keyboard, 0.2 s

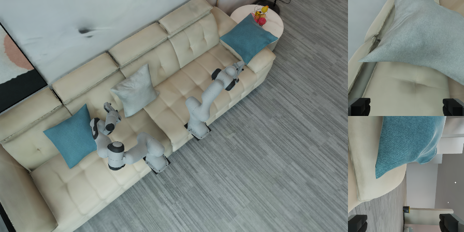R 714 2240 1667, 90 8 42, 7 -100 4, 78. L -536 2090 1115, -10 47 88, 52 78 -36, 78. Camera 2792, 0 90 44, 100 0 0

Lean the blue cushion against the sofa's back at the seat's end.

R> d12 f10 w20 k1 q4 j1
